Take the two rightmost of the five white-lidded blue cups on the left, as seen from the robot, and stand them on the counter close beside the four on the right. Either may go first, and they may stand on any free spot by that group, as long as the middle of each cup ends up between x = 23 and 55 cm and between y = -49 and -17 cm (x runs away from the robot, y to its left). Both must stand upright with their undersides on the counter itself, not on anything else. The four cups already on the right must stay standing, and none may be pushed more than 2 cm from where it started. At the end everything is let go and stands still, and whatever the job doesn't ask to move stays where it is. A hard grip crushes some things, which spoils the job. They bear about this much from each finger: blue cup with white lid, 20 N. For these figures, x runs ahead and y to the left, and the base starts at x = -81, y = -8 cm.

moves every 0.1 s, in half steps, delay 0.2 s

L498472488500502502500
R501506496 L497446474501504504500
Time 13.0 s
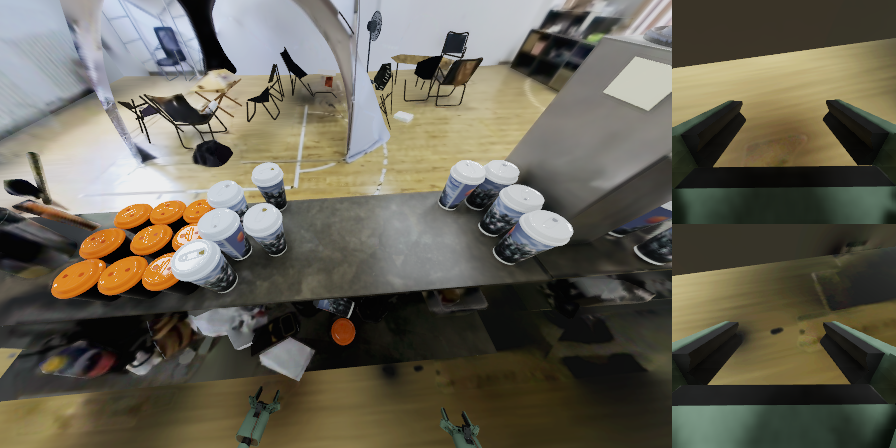C552 R629802214510569571599500486077e615756077 L415809233513565574599498484077e389757093 E500502

R501506496 L496418472
R499504496 L495402474e465494509
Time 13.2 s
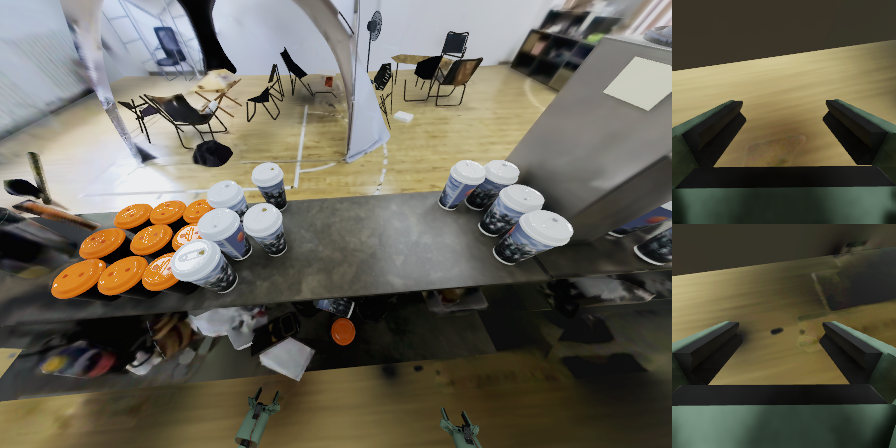C552 R629802214510569571599500486077e615756077 L415800230513565575599499483077e387757092 E500502

R499504496 L495396476e464492519
R501504496 L495394476
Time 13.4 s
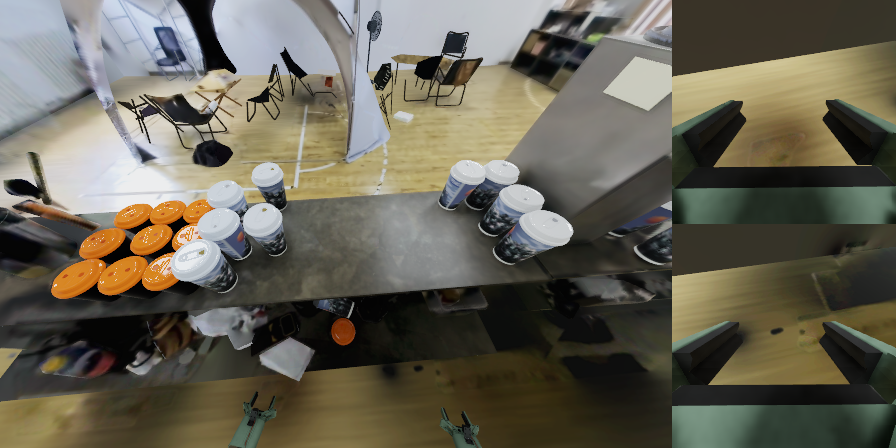C552 R629802214510569571599500486077e615756077 L415788227513565575599499483077e384756093 E500502

L497394476
L499394476
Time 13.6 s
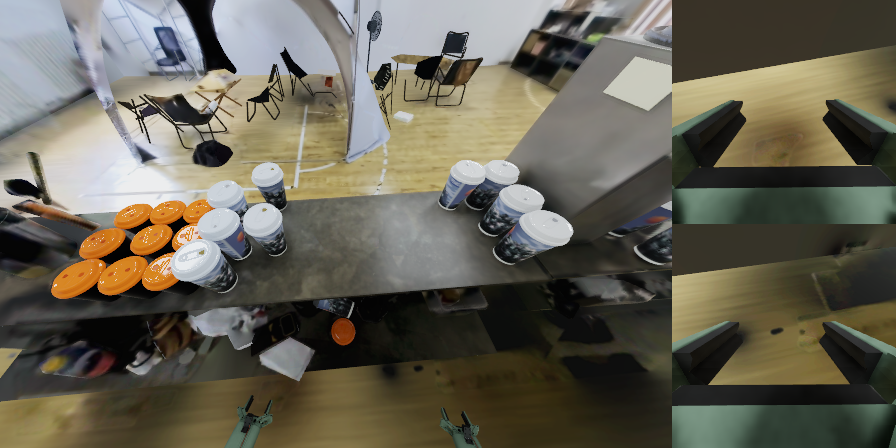C552 R629802214510569571599500486077e615756077 L414779225513565575599499483077e382756094 E500502

L497394476
L497394478
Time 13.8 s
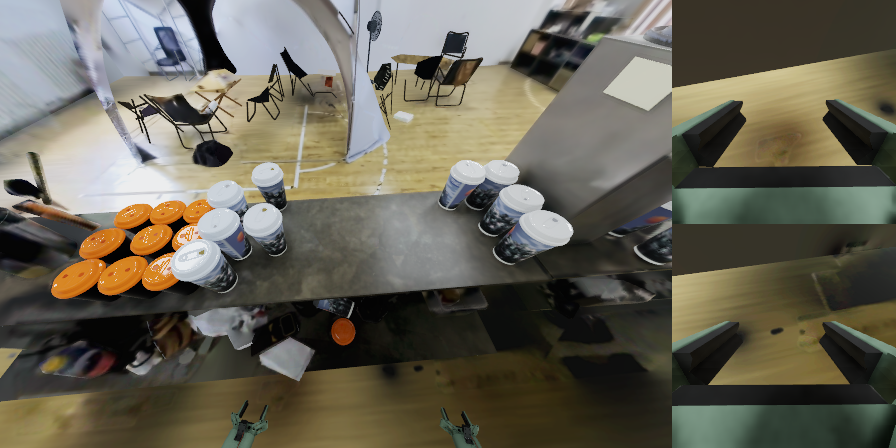C552 R629802214510569571599500486077e615756077 L414768222513565575599499483077e381755099 E500502

L498394482
L498390482
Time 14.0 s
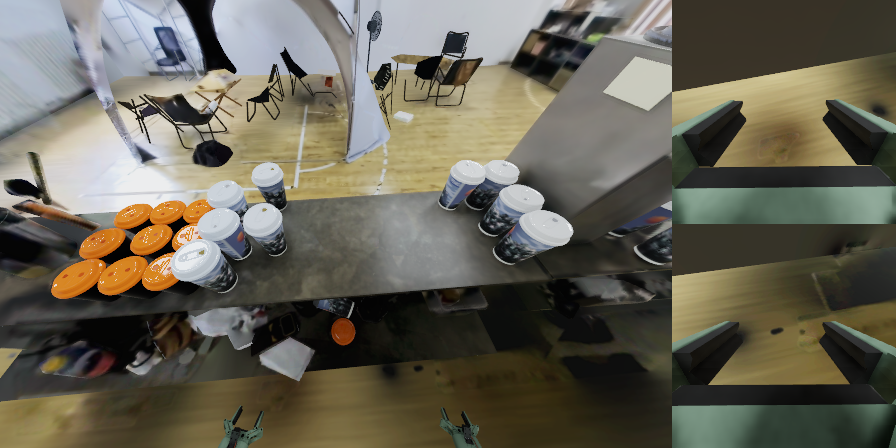C552 R629802214510569571599500486077e615756077 L413753219513565575599499483077e381754108 E500502

L501392492495500505500
Re500470498 L500436498496500503500e719472542
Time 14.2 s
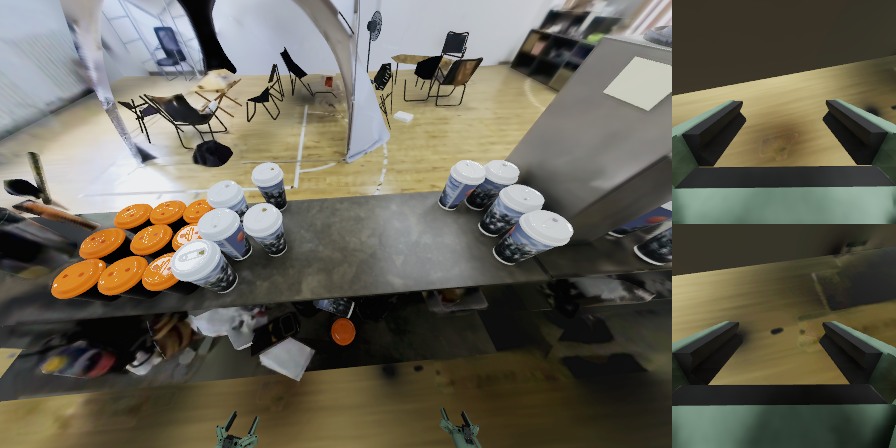C552 R629802214510569571599500486077e615754077 L413745218513565575599499483077e382750114 E500502

Re500470498 L499476496504502499500e693496465
R500510500 L514464486493496495500e638452506
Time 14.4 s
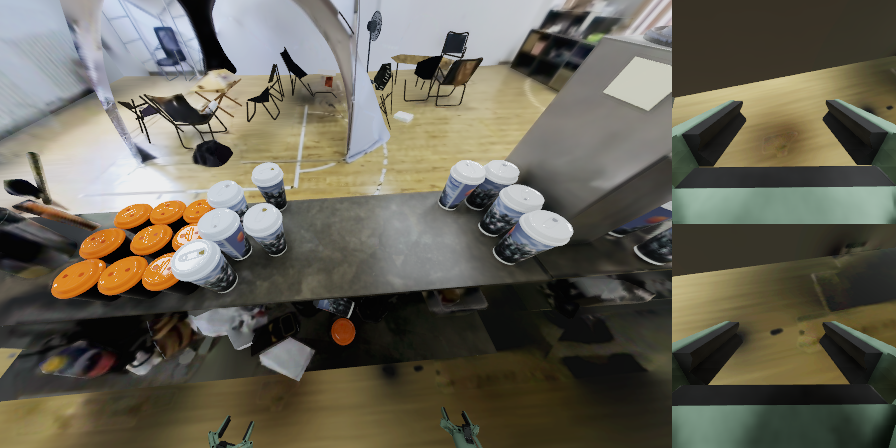C552 R630801214510569571599500485077e615750076 L412735219512565575598502482077e400747117 E500502

R500508500 L503456494496498501500
R498508500 L506474497506502497500
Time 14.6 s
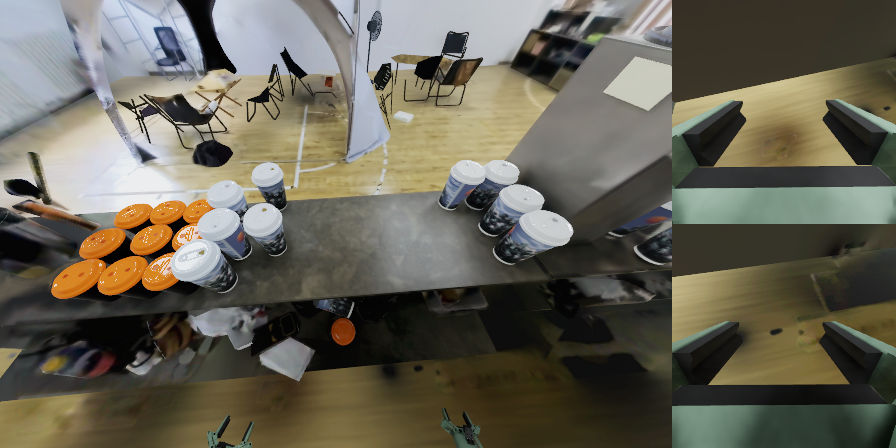C552 R630801214511569571599500485077e615747076 L413734216511568572599501484077e409744118 E500502

R500512500 L503454495496500501500e486450504
R500516498 L501454496498500500500e464452503
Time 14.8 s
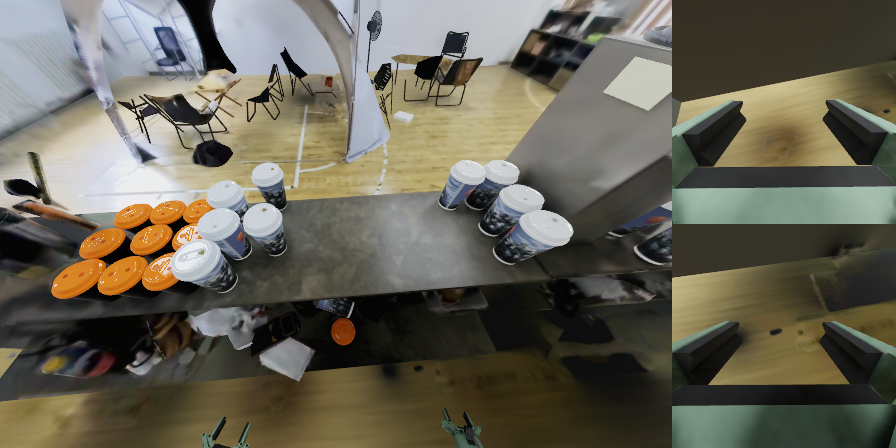C552 R630800214511569571599500485077e614742076 L413729217512565575599501483077e413739118 E500502

R500516498 L499476496506502499500
R502518498 L501456494496500503500
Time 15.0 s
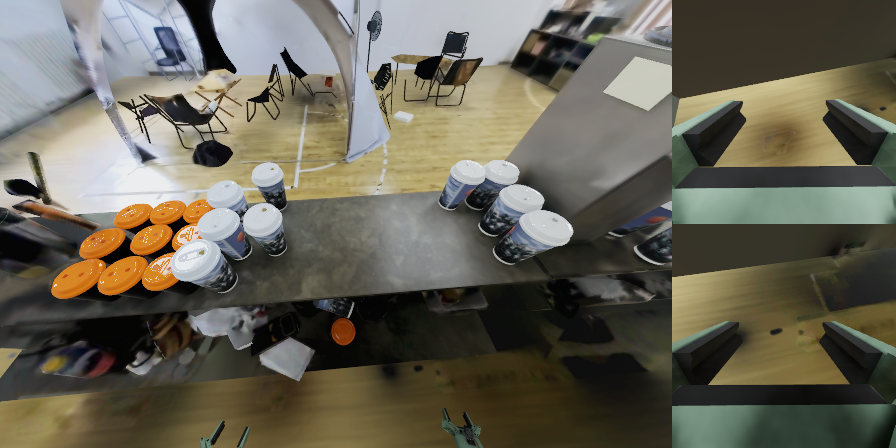C552 R630800214510569571599500485077e614737076 L414723218513565575599500483077e410735115 E500502

R502520498 L503454495496500503500e483450506
R502518500 L502476498504502499500
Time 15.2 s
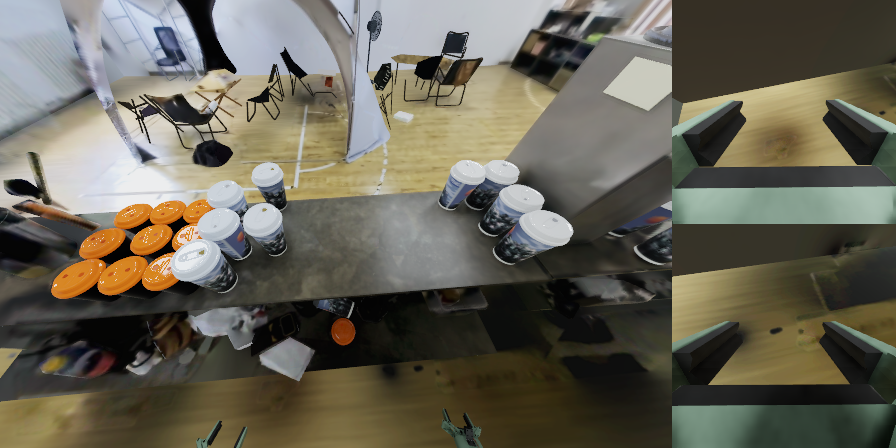C552 R629801213510570571599501486077e614731076 L414719216513566574599500484077e407729114 E500502

R502520498 L504454501
R500522498 L504452501e476456505
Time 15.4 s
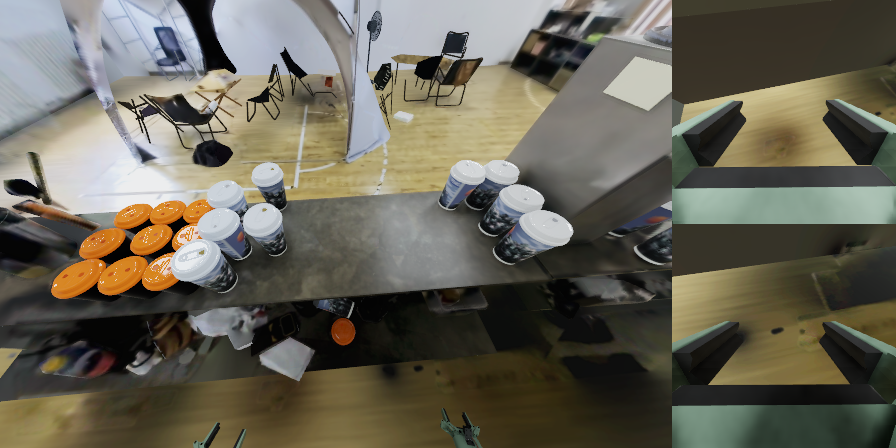C552 R629800213510570571599501485077e615727077 L414717216513565575599500483077e407726113 E500502

R502518498 L509430509e496444529
R504518497 L502454502
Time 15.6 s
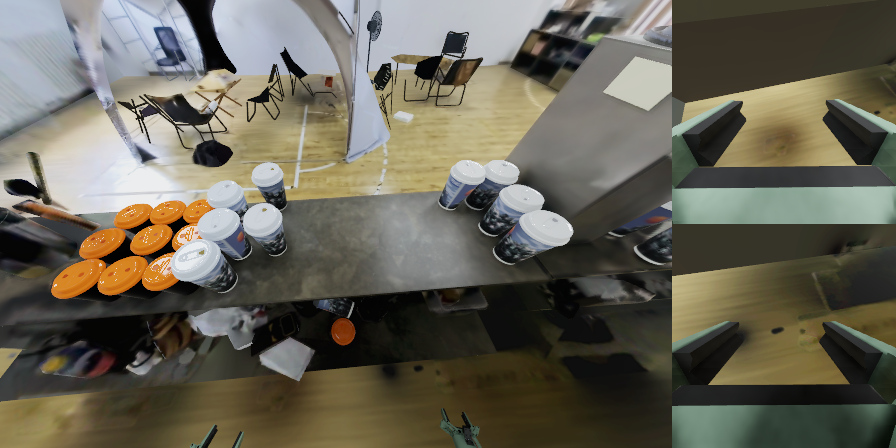C552 R628801214510570571599501486077e615721078 L415710216513565574599499483077e405721114 E500502

R502518498 L508432515506498499500
R504520497 L507406525508496499500e474442544
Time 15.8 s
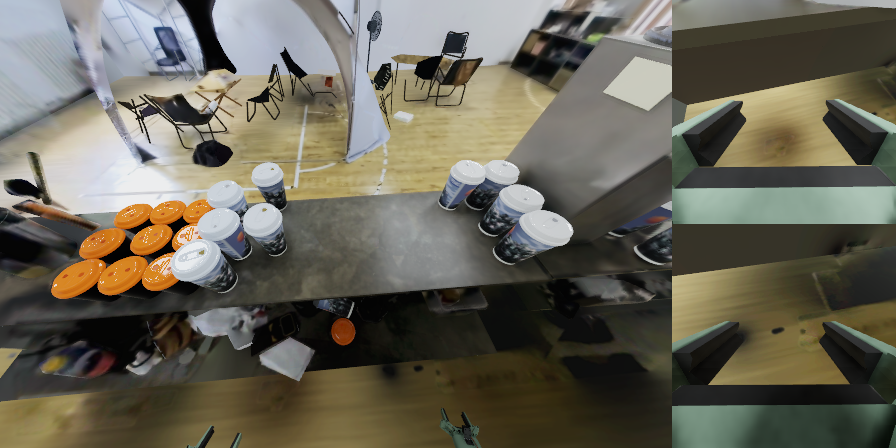C552 R628800214510570571599501486077e615718079 L415705217513565575599500483077e405717115 E500502

R504516497 L509388537510496499500e482442579
R506514497 L503392540512496500500
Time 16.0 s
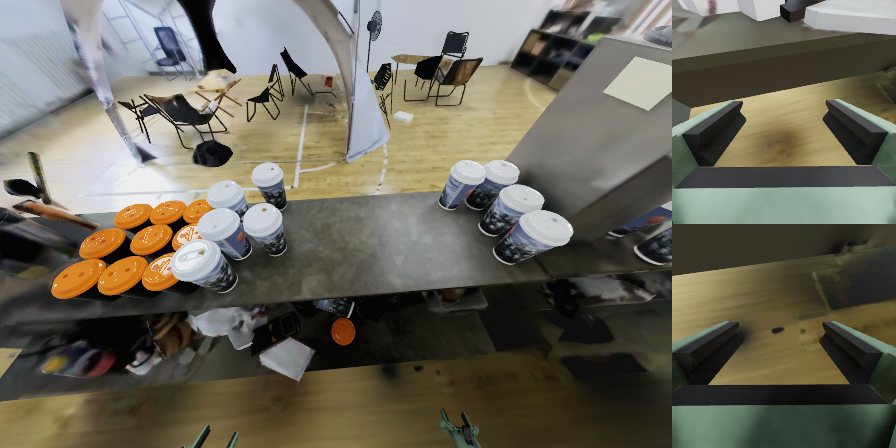C552 R628801214510570571599501486077e616714081 L417696219513563577599498485077e405712120 E500502

R504520497 L503390542514496500500
R502518498 L501392540514496500500
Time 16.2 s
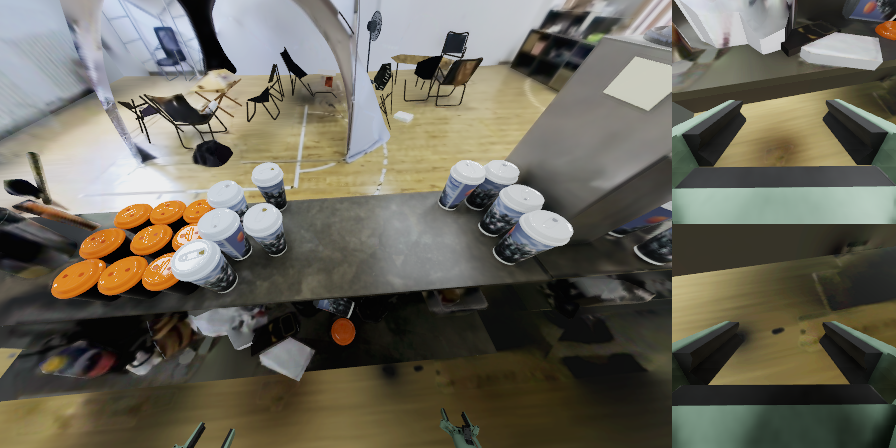C552 R628801214510569571599501486077e616712081 L417685223511559580599499487077e405706129 E500502

R502512498 L497390541514494498500
R502508498 L497390541516492498500e497440583
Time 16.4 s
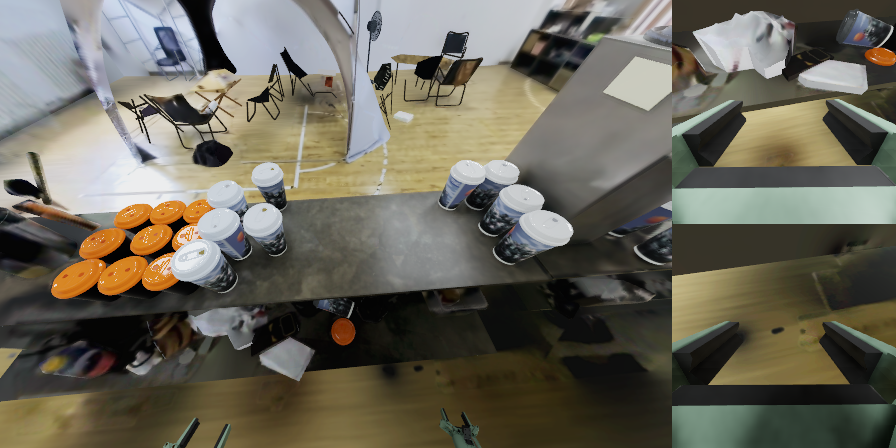C552 R629803213510570571599501486077e616712082 L417673228510555583599499488077e408701139 E500502

R500504500 L495388539516492500500e494440575
L491390536514494502500
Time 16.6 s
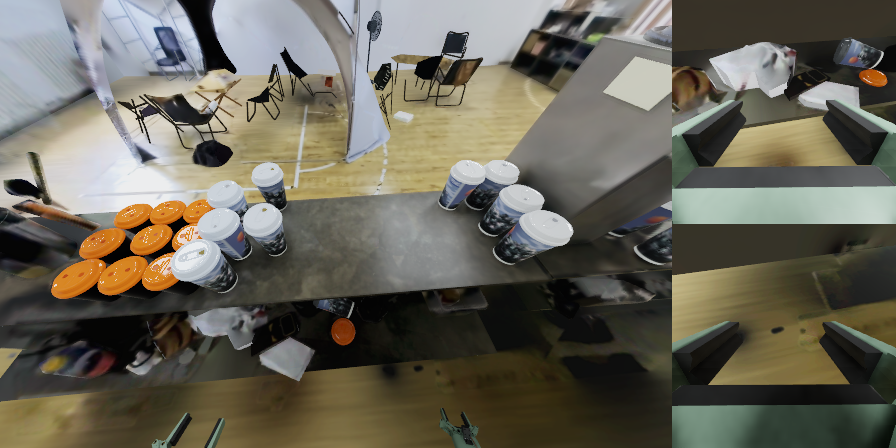C552 R629803213510570571599501486077e617712082 L416659233508549587600499492077e408693149 E500502

L488388534516494500500
L488388530516492500500
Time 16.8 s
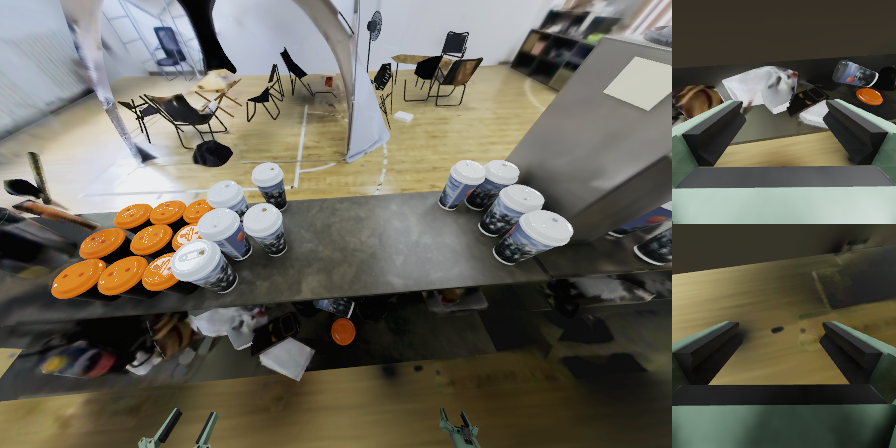C552 R629803214510570571599501486077e617712082 L416650236506545589600499494077e408688155 E500502

L485388524516492500500
L483386520516492500500
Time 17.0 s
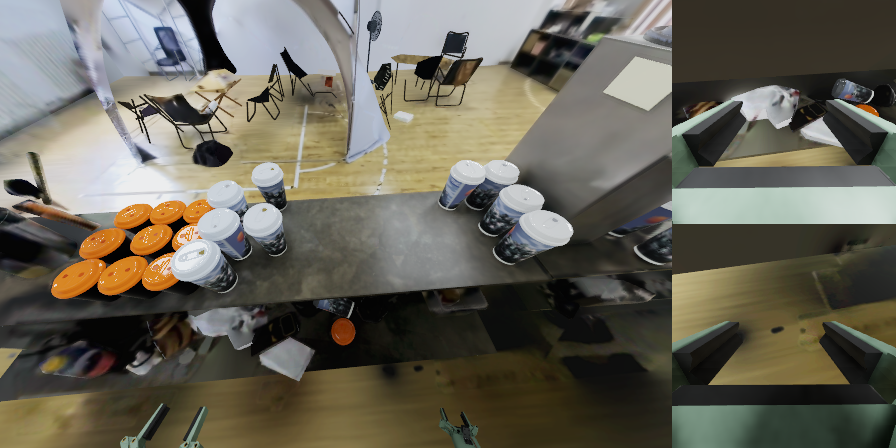C552 R629803213510570571599501486077e617712082 L414638239503540592600499496077e409681161 E500502

L482386516516492502500
L480386515516492502500
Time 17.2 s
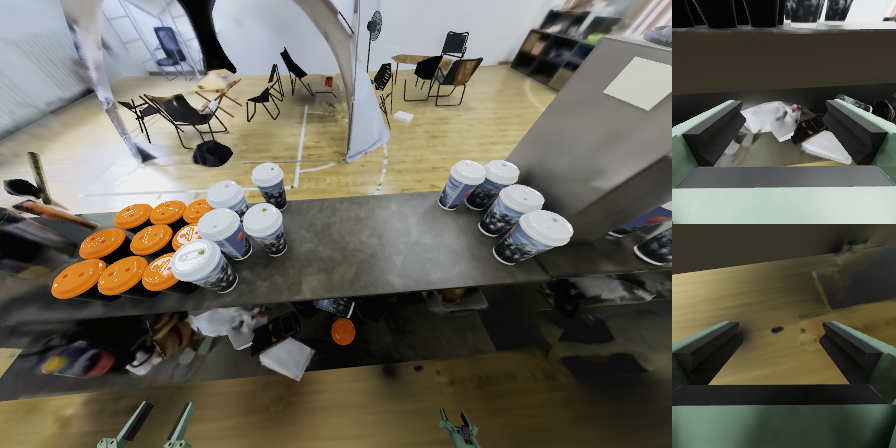C552 R629803213510570571599500486077e617712082 L412626242501534594600499499077e409674167 E500502

L481406511512494500500
L487426506508496501500e509448525
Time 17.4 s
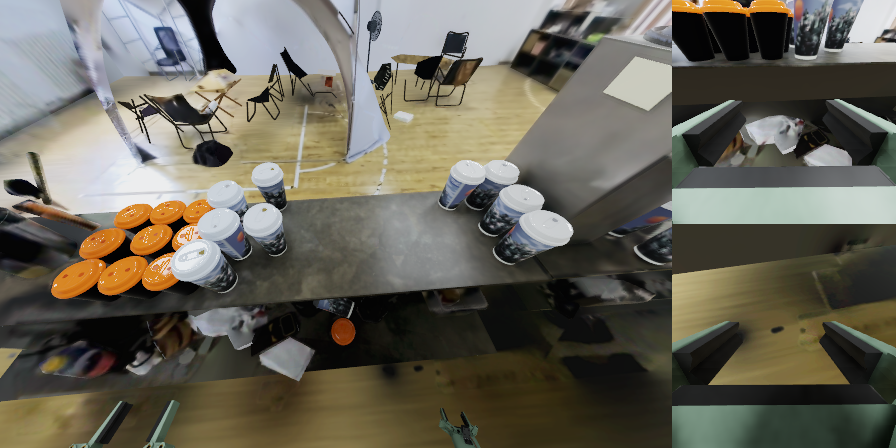C552 R629803213510570571599500486077e617712082 L410614243498528596600500502077e409667172 E500502

L492462503e510474513
L498490502
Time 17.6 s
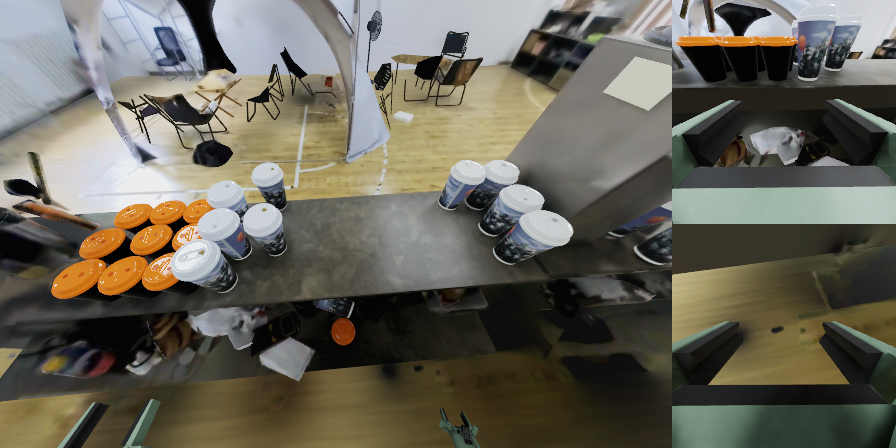C552 R629803213510570571599500486077e617712082 L409606244496525597600500504077e409661175 E500502

hold
hold
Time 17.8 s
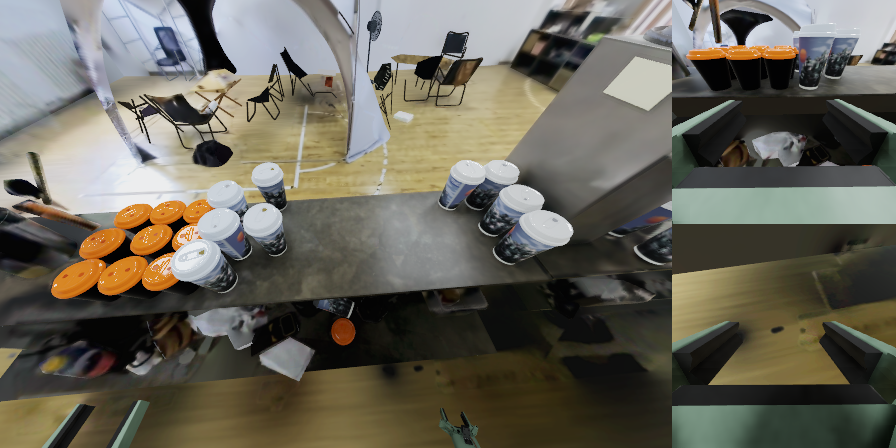C552 R629803213510570571599500486077e617712082 L409604244496524597600499504077e410659176 E500502

hold
B504498496
B509497493
B513495491
B516493489
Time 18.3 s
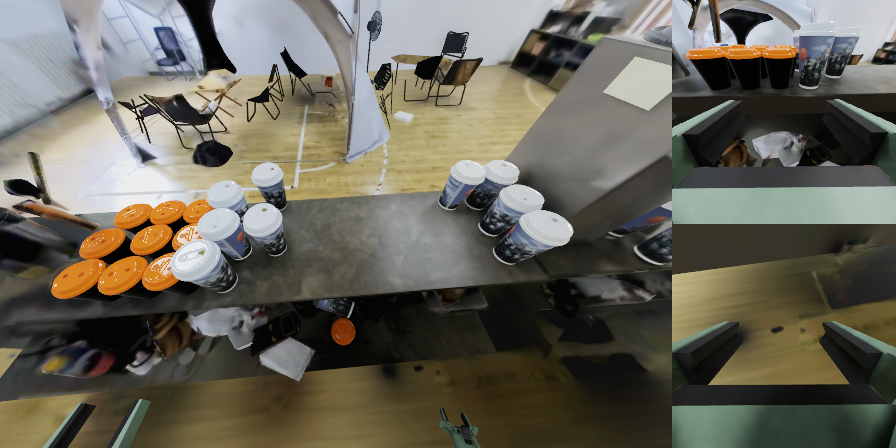C552 R629803213510570571599500485077e617712082 L409604245496524597600499504077e411659177 E500502

B517493488
B518492488
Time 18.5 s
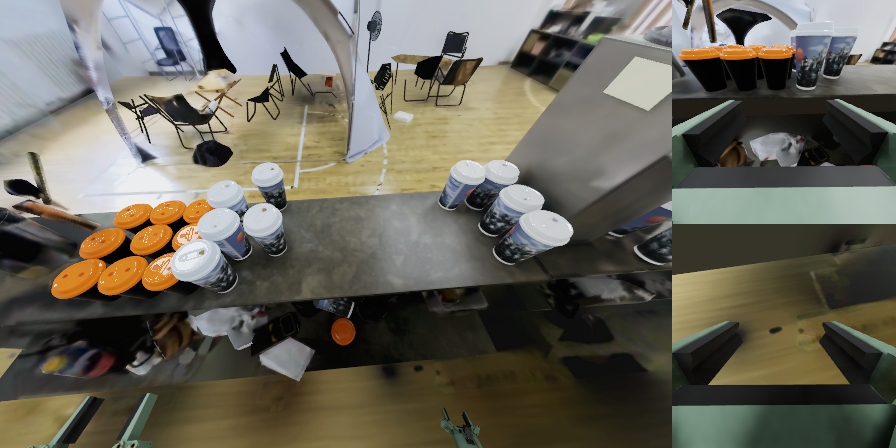C552 R633803214511570571599500484077e619712083 L413604248498524597600500503077e414659180 E500502

B518493487
B518492488
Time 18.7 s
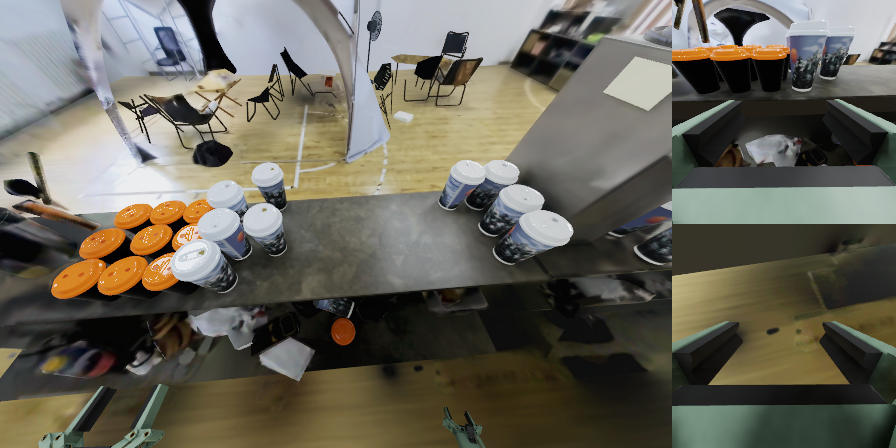C552 R635803214512570571599500483077e620712084 L416604250498524597600500502077e415659182 E500502

B518492488
B518492487
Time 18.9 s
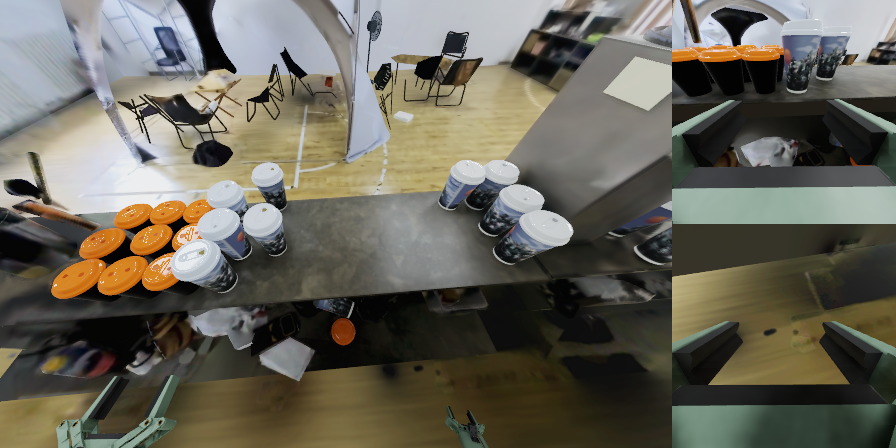C552 R639803215513570571598500482077e622712085 L420604254500524597600500500077e419659186 E500502

B518493487
B518493487
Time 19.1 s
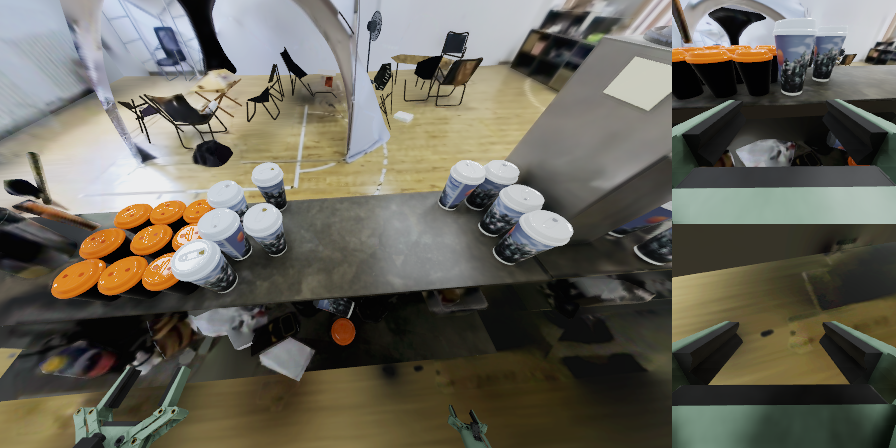C552 R641803216513570570598500481077e623712085 L423604257501524597600500499077e421659188 E500502

B518493488
B518493488
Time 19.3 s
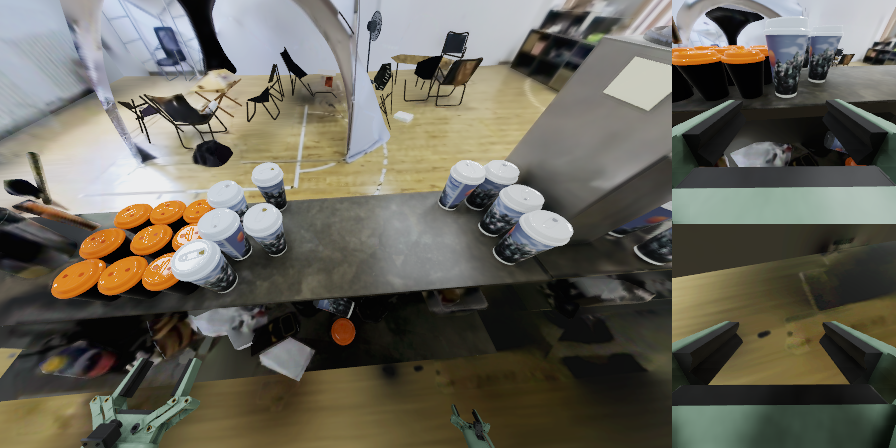C552 R645803216514570570598500480077e625712086 L427604260502524597600500498077e425659192 E500502

B518492488
B518492487
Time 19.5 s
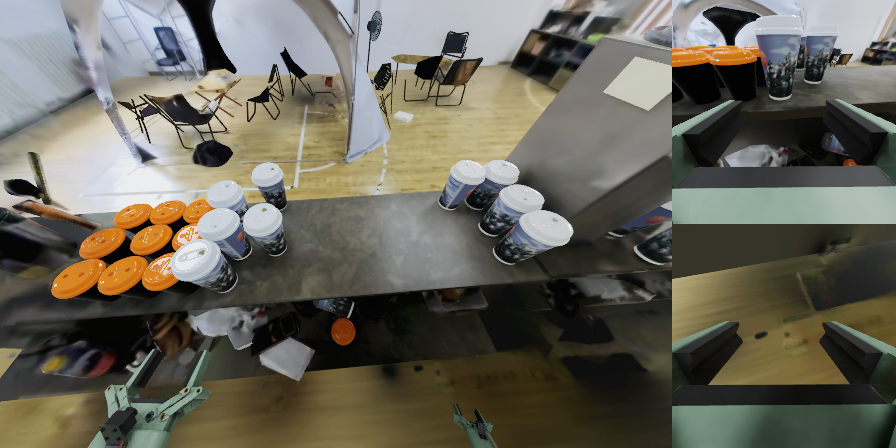C552 R648803217515570570598500479077e627712087 L431604263503524597600500497077e427659195 E500502

B517492487
B517493487
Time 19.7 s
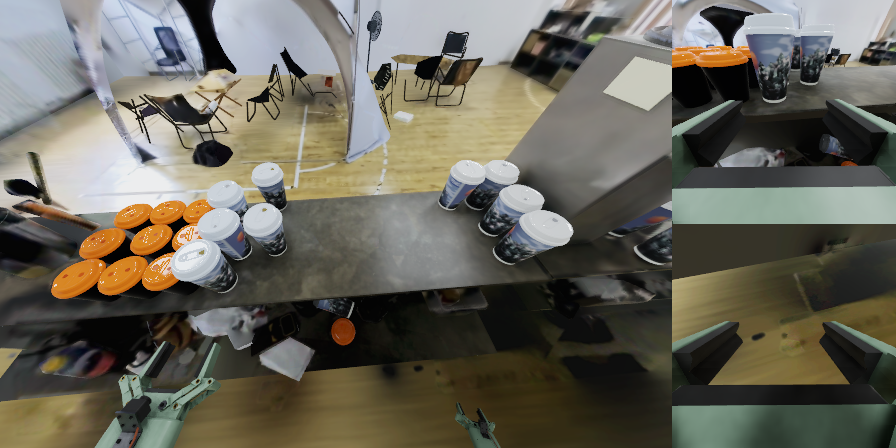C552 R651803217516570570597500477077e628712088 L434604266504524597600500496077e430659198 E500502

B517493488
B518493488
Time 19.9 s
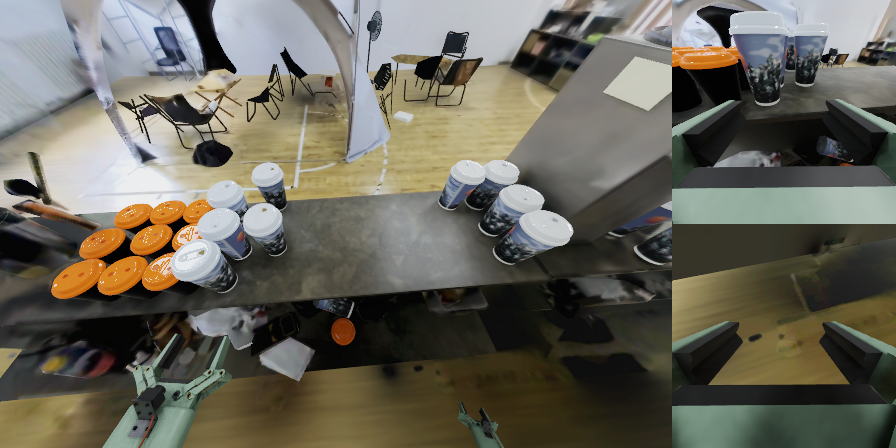C552 R654803217517570570597500477077e629712088 L437604268505524597600500495077e432659200 E500502

B518493488
B518492488
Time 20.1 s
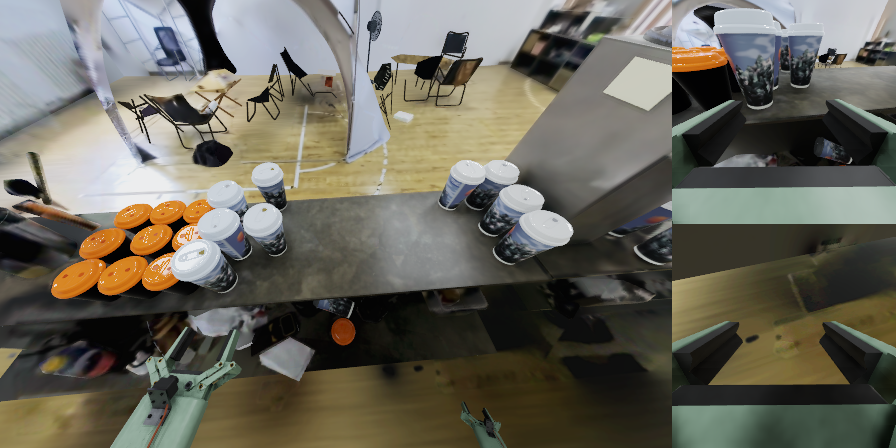C552 R657803218517570570597500475077e631712089 L441604271506524597600500494077e435659203 E500502

B518492487
B518492487
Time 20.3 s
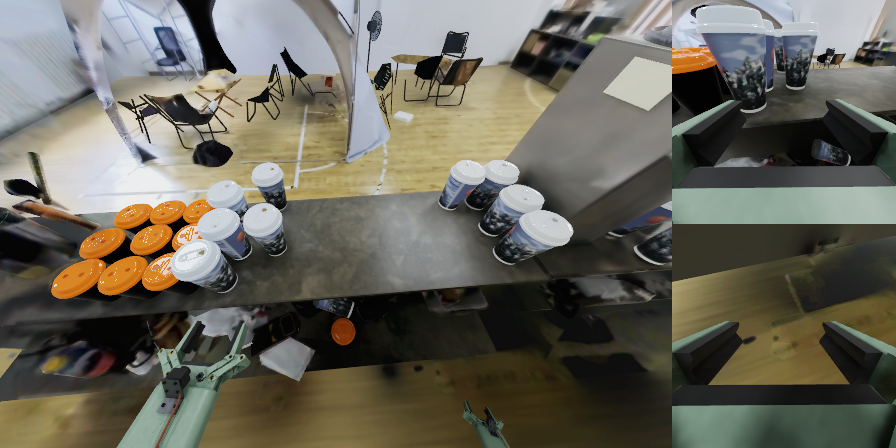C552 R660803218518570569597500474077e633712089 L444604274507524597600500493077e438659206 E500502

B518493487
B518493488
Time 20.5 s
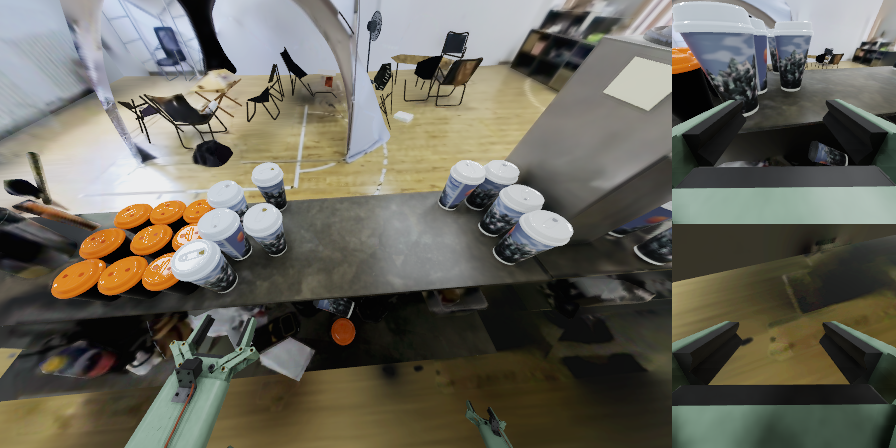C552 R664803219519570569596500473077e635712090 L449604277509524597600500491077e442659209 E500502

B518493488
B518493488
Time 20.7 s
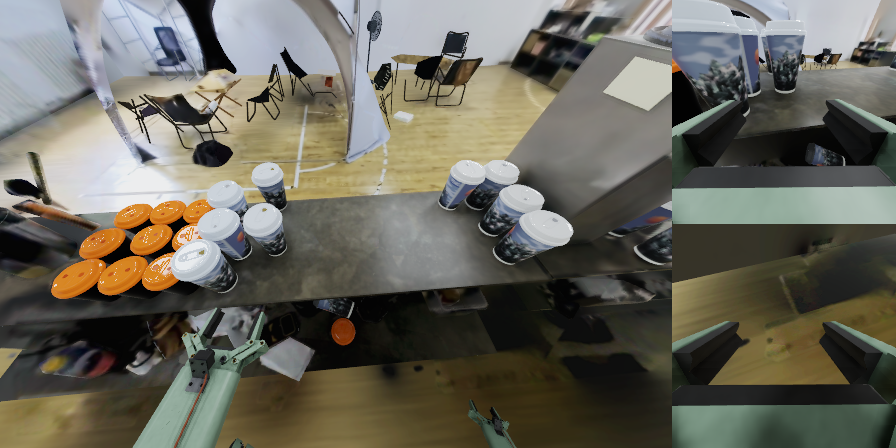C552 R667803219520570569596500472077e637712091 L453604280510524597600500490077e445659212 E500502

B518493488
B517493487
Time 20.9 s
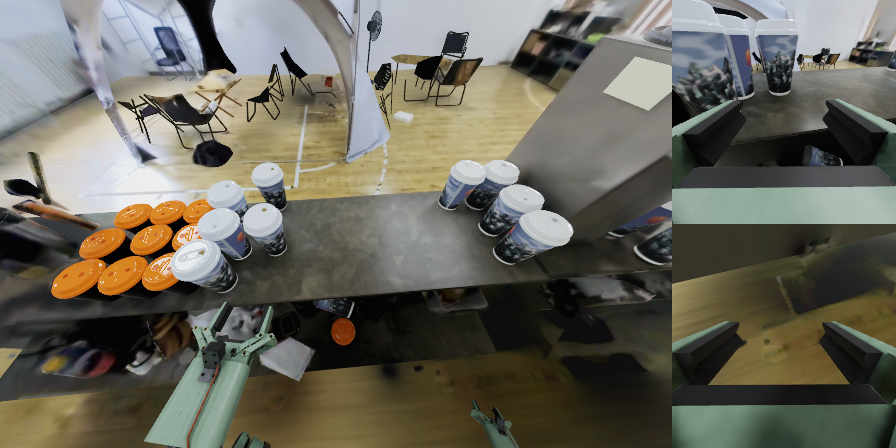C552 R669803219520570569596500471077e638712091 L456604282511524597599500489077e447659214 E500502

B517492487
B517492488
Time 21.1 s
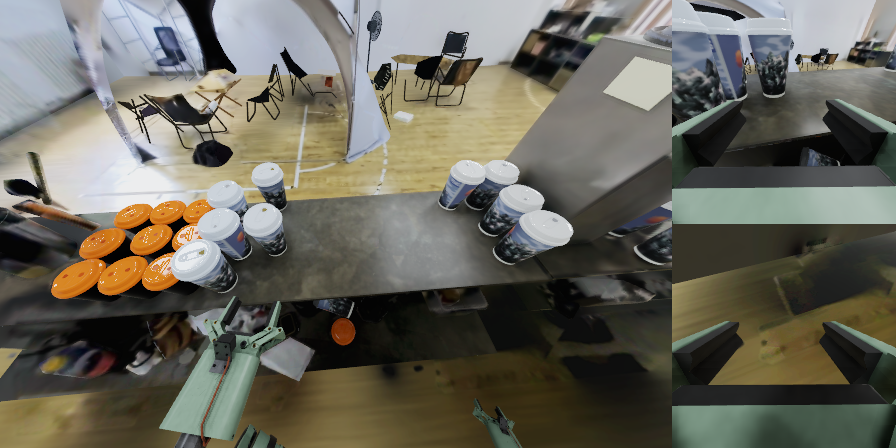C552 R673803219521570568595500470077e640712092 L461604285512524596599500488077e451659217 E500502

B518492488
B518493488
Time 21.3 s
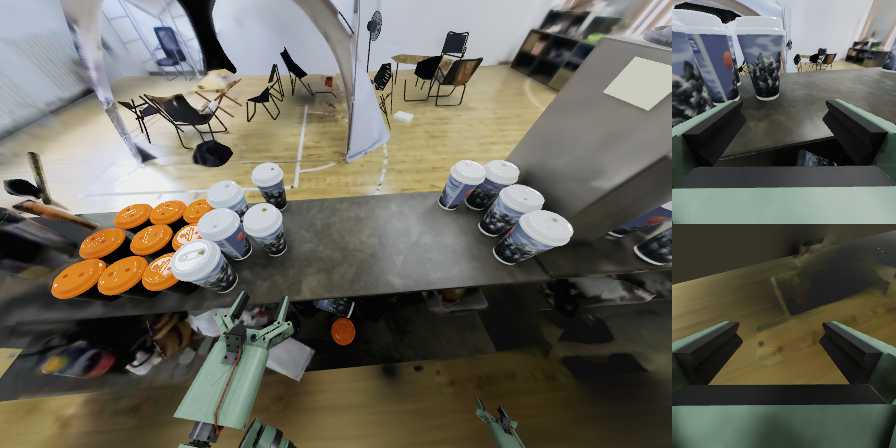C552 R675803219522570568595500469077e641712092 L464604287513524596599500487077e454659219 E500502

B518493488
B518493487
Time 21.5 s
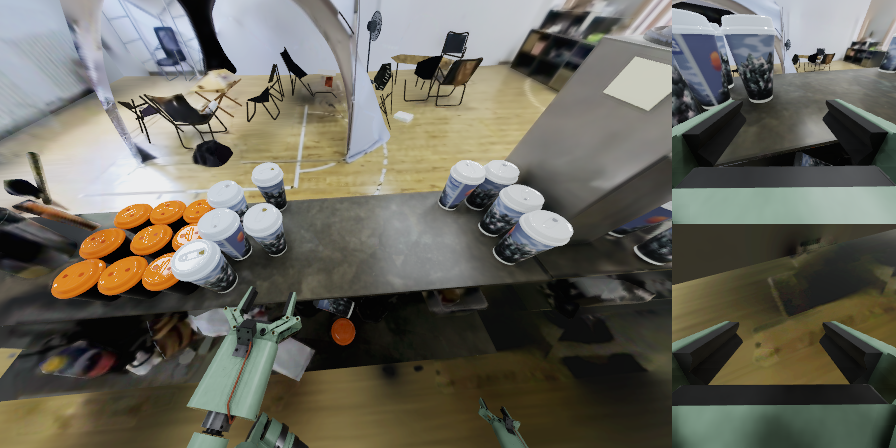C552 R679803219523570568595500468077e643712093 L468604290514524596599500486077e457659222 E500502

B518493487
B518493487
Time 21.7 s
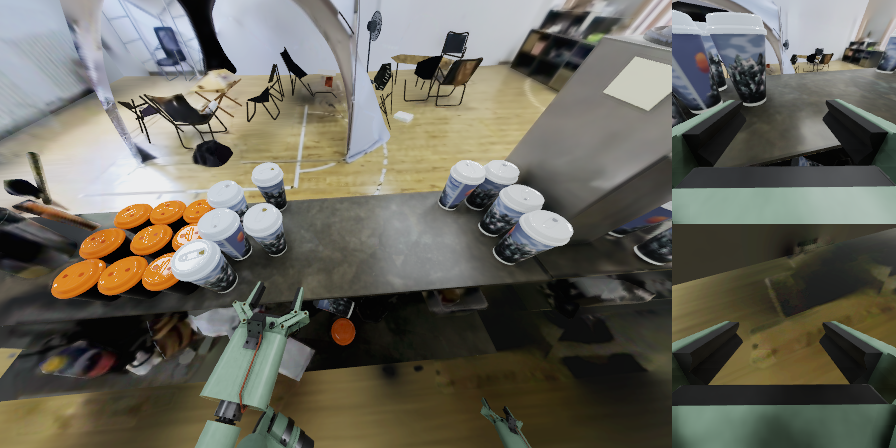C552 R682803220523570568594500467077e645712093 L472604292515524596599500485077e460659224 E500502

B518492488
B518492488
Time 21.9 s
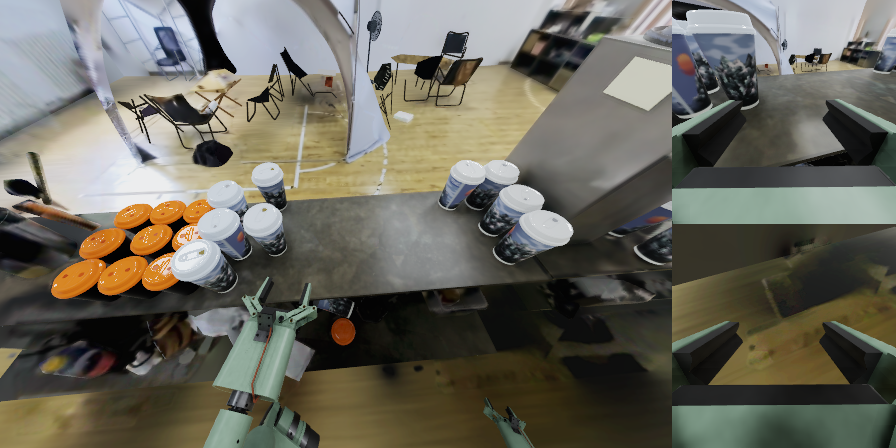C552 R685803220524570567594500466077e646712094 L476604294516524596599500484077e463659227 E500502

B518492488
B518493488
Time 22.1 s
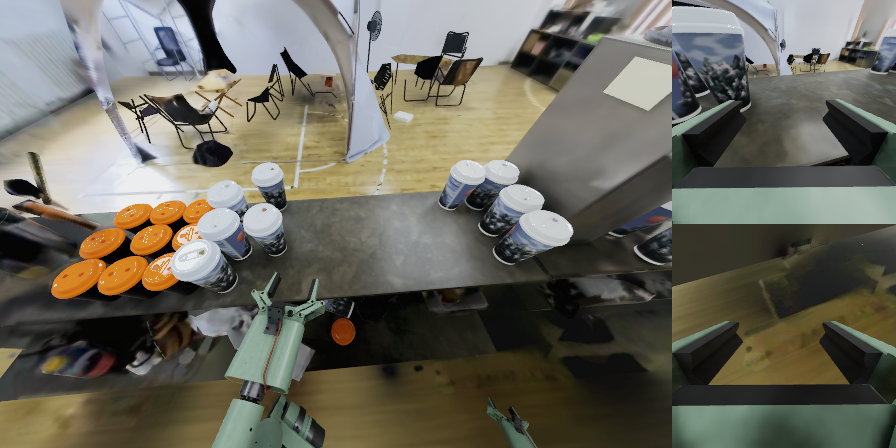C552 R688803220525570567594500465077e648712094 L480604297517524596598500483077e466659230 E500502

B518493487
B518493487
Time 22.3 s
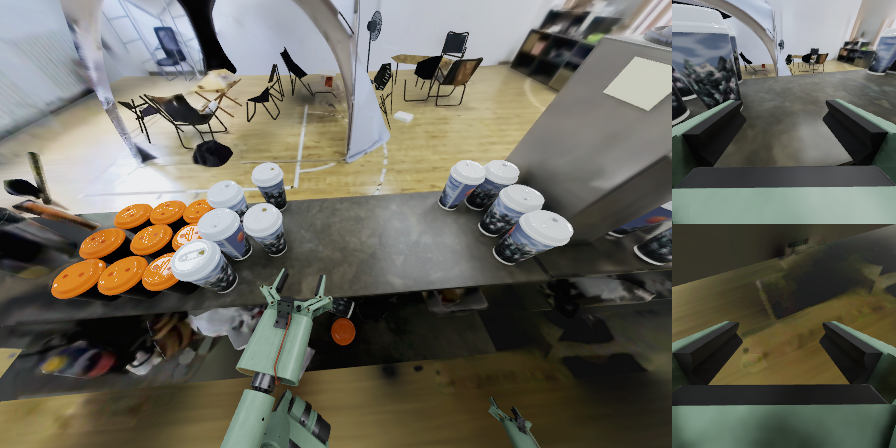C552 R691803220526570567593500464077e650712094 L484604299518524595598500481077e470659232 E500502

B518493487
B513494491
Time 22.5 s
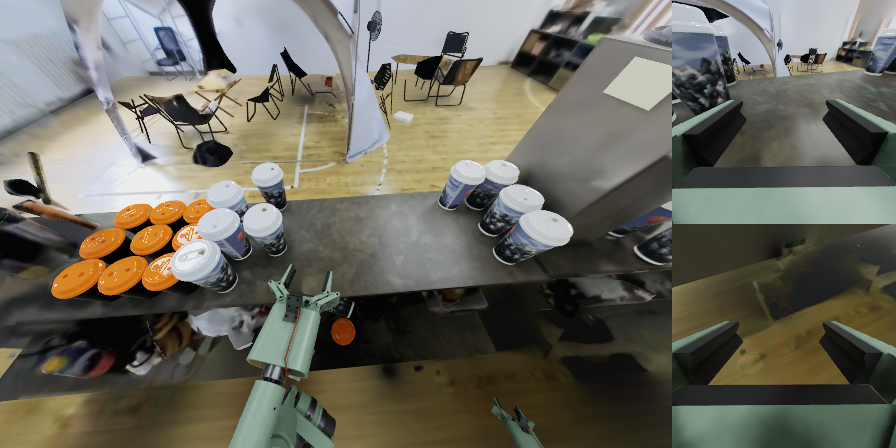C552 R694803219527570567593500463077e652712095 L488604301519524595598500480077e473659235 E500502

B509496494
hold
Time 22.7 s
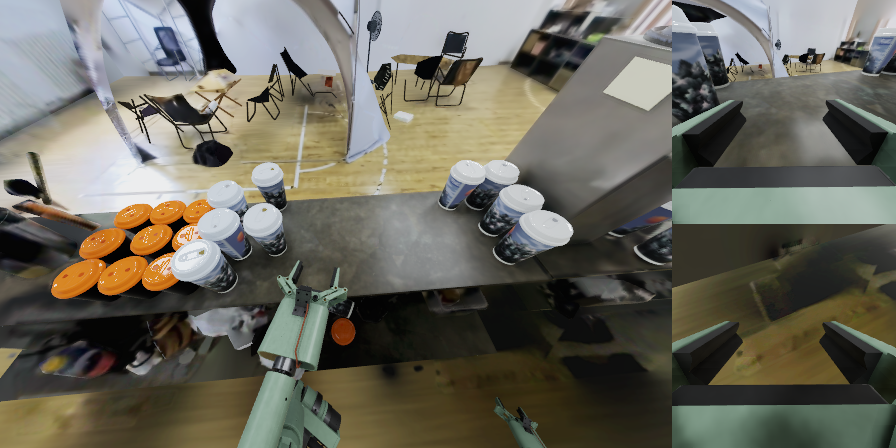C552 R697803219527570566592500462077e653712095 L492604304520524595598500479077e476659237 E500502

hold
hold
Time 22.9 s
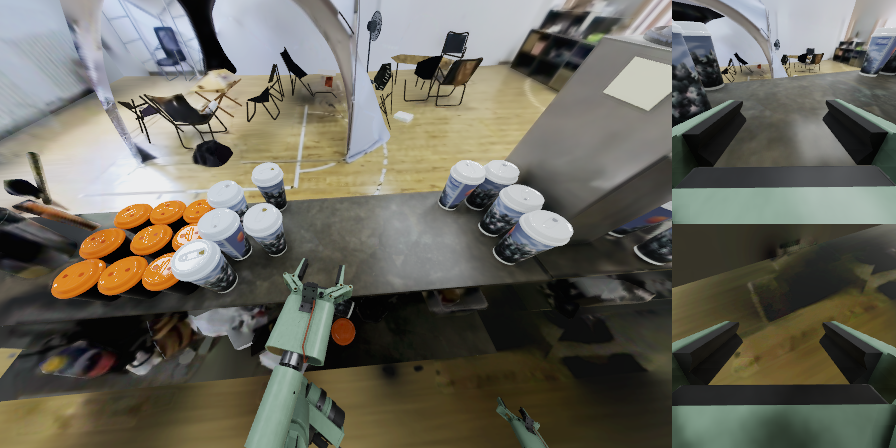C552 R699803219528570566592500461077e654712095 L494604304521524595598500479077e478659238 E500502

hold
hold
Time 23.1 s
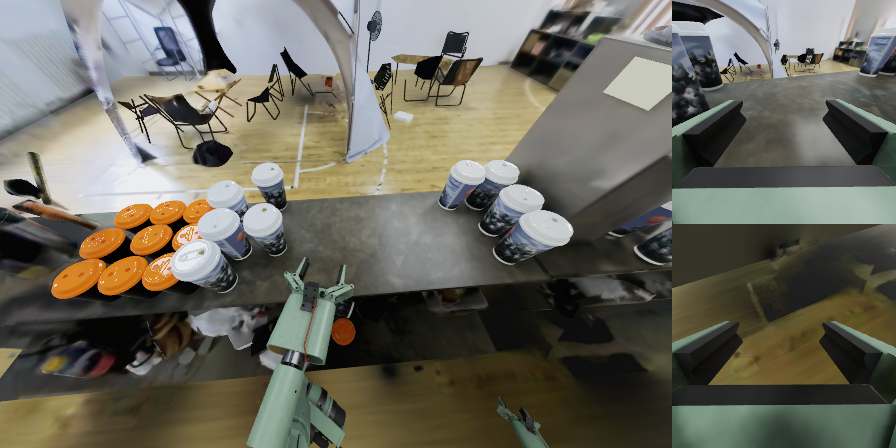C552 R699803219528570566592500461077e654712095 L494604305521524595598500479077e477659238 E500502

L492500501500498500500e489500505
L470504506497490499500e459494517
L441510513495482498500e423486529
L414516518492474501500e393480535
